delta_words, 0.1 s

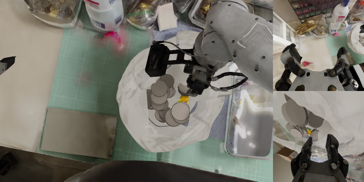R 131 1000 194, -15 96 -23, 20 26 94, 47. L -290 797 234, 35 56 75, 90 0 -43, 120. Camera 1030, 0 98 18, 100 0 0

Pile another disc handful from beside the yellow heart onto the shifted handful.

R left 3 up 4 near 5 tipnear 1 open 1
